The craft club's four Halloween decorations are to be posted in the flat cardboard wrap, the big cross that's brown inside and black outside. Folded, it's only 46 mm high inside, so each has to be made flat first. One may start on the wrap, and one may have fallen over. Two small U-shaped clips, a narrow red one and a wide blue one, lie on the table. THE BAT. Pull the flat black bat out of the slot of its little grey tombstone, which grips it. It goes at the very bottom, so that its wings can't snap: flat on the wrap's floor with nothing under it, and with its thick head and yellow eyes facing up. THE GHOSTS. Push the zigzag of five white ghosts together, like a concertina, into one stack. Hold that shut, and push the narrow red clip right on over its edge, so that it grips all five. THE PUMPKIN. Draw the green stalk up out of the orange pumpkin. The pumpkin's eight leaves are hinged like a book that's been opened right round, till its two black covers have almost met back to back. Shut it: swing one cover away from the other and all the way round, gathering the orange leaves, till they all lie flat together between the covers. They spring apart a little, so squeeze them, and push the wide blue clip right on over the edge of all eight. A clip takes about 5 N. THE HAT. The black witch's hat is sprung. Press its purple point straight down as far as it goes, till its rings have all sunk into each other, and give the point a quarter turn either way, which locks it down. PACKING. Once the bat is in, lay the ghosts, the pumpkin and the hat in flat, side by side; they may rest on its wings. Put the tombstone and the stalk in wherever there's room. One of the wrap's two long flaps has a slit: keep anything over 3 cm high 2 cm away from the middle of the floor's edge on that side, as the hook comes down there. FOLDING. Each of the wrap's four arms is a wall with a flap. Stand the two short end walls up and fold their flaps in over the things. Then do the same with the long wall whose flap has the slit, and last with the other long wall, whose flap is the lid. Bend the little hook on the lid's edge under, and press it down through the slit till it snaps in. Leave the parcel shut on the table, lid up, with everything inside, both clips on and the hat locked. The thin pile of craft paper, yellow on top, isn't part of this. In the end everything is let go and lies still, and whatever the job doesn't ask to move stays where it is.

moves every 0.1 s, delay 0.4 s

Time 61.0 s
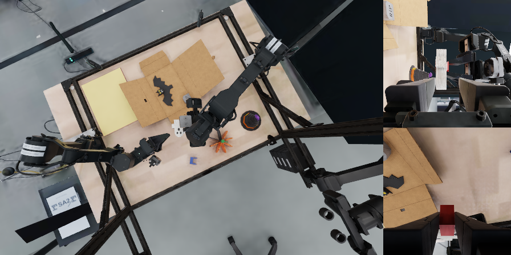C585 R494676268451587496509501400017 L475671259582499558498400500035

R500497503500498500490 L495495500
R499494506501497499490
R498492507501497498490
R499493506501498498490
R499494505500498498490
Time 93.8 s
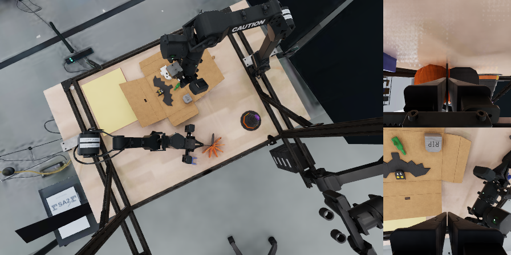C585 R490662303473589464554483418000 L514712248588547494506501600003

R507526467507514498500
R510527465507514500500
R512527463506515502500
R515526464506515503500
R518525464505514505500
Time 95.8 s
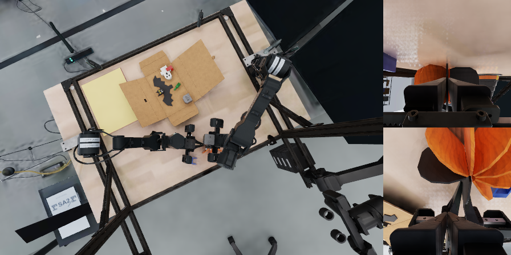C585 R514696254445584506492502400000 L514712248588547494506501600003

hold
R500506500
R500512499
R500515499 L500500500
R500515500 L500499500
R499512500
R500510500
R501508500
R504506501
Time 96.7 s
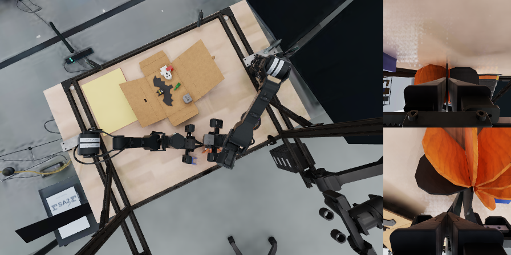C585 R514701254445584506492501400000 L514712248588547494506501600003

R507504501
R511503503
R513502504
R515502505
R513503504
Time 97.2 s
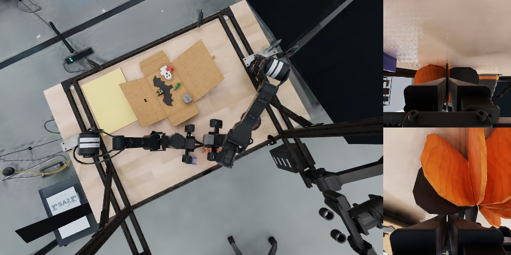C585 R516705254445584506492502400000 L514712248588547494506501600003

R514504503501500501500
R516504501501500502500
R518505502502499503500
R515506502502499502500
R516507499502499503500
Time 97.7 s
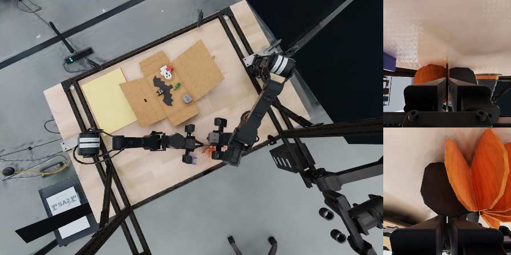C585 R520704255442582505491500400000 L514711248588547494506501600003

R517508496502499504500 L499501499
R516506494501500506500
R514506495501499504500
R509502492501500505500
R508502490501500506500
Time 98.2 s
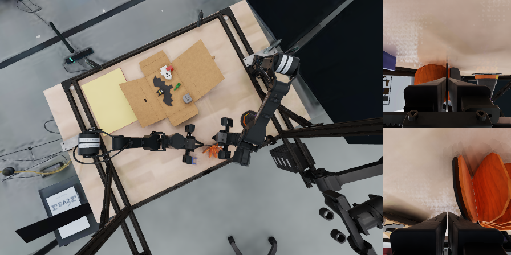C585 R526704256437577506491501400000 L514711248588546494506501600003

R509502488501500507500
R507501490500500505500
R504501489500500505500
R503501486500500506500
R502501485501500507500
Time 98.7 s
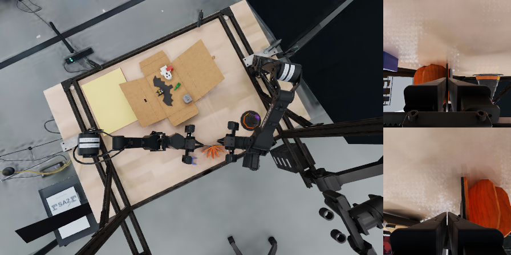C585 R533707251429570507492502400000 L514712248588547493507501600003

R502501488500500505500
R499500488500500505500
R497501487500500506500
R496500485500500507500
R496501488501500505500
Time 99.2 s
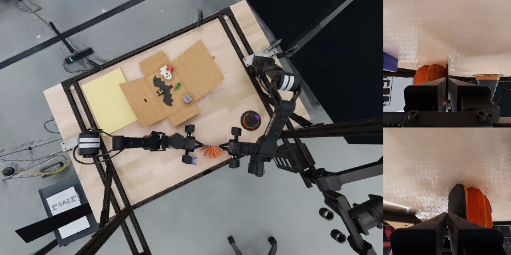C585 R535708245423563507492502400000 L514712248588547494507501600003

R494500489500501505500
R492501489500500506500
R490501489501500507500
R493500492501500505500
R496499496500500503500
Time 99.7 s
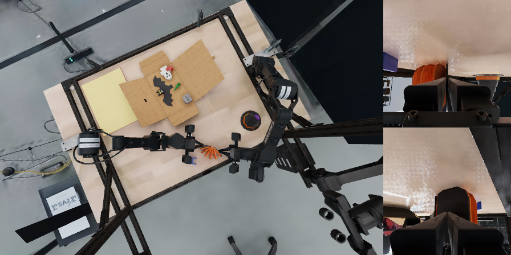C585 R533709239417556508492501400000 L514712248588547494507501600003

R498500498500500502500
R498501500500500501514
R499501500500500501507
R500501504500500500514
R501501507500500500508
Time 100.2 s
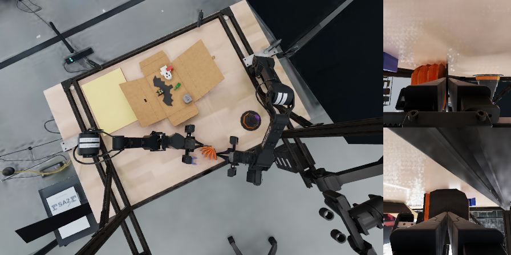C585 R530709236413549508492501400000 L514712248588547493507501600003

R502501510501500500524
R503501511500500500518
R503501512500500500527
R503501513500500500518
R501501508500500500513
